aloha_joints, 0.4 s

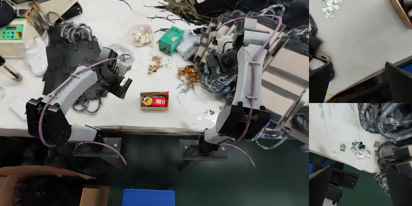R joints -11 81 94 -84 -11 -29, 251 -295 250, 35 12 -93, 34 -94 0, 86. L joints -18 74 60 -56 5 13, 235 177 126, 29 -19 -94, -53 -85 1, 86. Camera -198 -39 838, 47 3 -88, 4 -100 -2
[-0.310, 1.290, 1.040, -0.972, 0.092, 0.231, 0.99, -0.195, 1.419, 1.646, -1.474, -0.192, -0.514, 0.98]

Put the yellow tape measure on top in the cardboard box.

done
